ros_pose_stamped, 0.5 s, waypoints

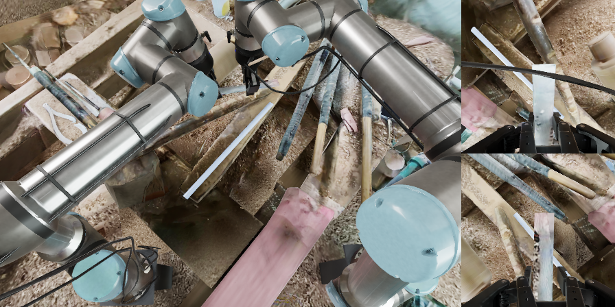R 500 -2 312, 0 -1 -100, -99 -16 0, 42. L 487 91 309, 5 -29 -96, 99 16 0, 30. Camera -17 48 968, 42 1 -91, -2 -100 -2
right_pose: {position: {x: 0.4996, y: -0.0025, z: 0.3116}, orientation: {x: 0.761, y: -0.648, z: 0.002, w: 0.001}}
right_gripper: {position: 0.0420}
left_pose: {position: {x: 0.4868, y: 0.0906, z: 0.3093}, orientation: {x: 0.641, y: 0.753, z: -0.097, w: 0.114}}
left_gripper: {position: 0.0295}

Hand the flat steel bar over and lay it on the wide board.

right_pose: {position: {x: 0.4998, y: -0.0023, z: 0.3471}, orientation: {x: 0.761, y: -0.648, z: 0.003, w: 0.001}}
right_gripper: {position: 0.0601}
left_pose: {position: {x: 0.4871, y: 0.0907, z: 0.3099}, orientation: {x: 0.641, y: 0.753, z: -0.097, w: 0.114}}
left_gripper: {position: 0.0002}
